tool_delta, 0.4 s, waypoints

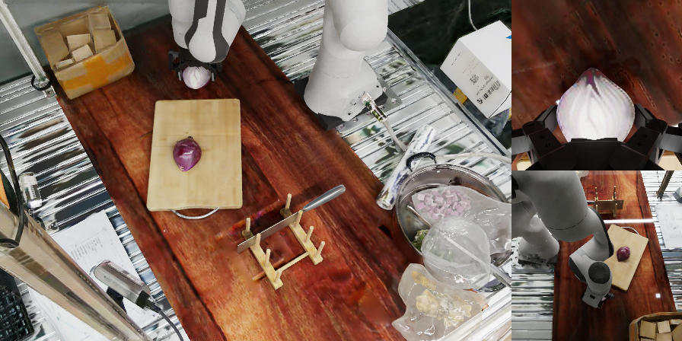R -146 968 837, -1 100 1, 100 1 0, 85. Camera 1000, 2 88 48, 100 -2 0

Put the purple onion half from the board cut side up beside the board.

R483499448501486500501
